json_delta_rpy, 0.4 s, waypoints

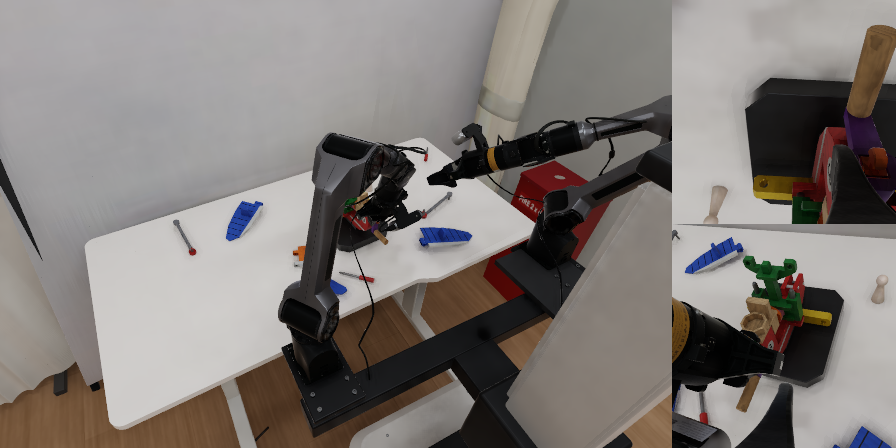R 225 -149 246, 68 43 -60, 40 -90 -19, 81. L 269 -1 120, 32 -3 -95, -8 100 -6, 26. Camera -392 449 840, 66 -33 -68, -45 -89 0

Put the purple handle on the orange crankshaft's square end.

{"right": {"position": {"x": 0.1, "y": 0.0, "z": 0.1}, "grip": 0.80}, "left": {"position": {"x": 1.1, "y": 0.4, "z": 0.2}, "grip": 0.41}}
